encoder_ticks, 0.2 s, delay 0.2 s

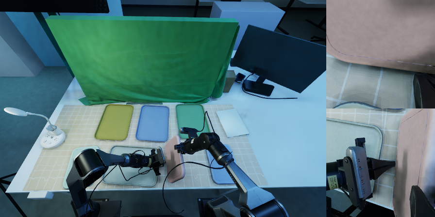R joints 19 74 -55 21 59 5, 240 -145 172, 17 37 -91, 11 -93 -36, 19. L joints -52 111 -45 55 -19 -29, 229 -57 13, 19 -66 -72, -97 -24 -4, 0. Camera -43 -36 870, 63 -2 -78, 0 -100 2
2263,2893,1426,2281,2718,2103,19,1462,3313,1531,2676,1836,1718,0

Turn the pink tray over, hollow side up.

2304,2907,1415,2266,2729,2165,14,1471,3316,1544,2636,1772,1775,0
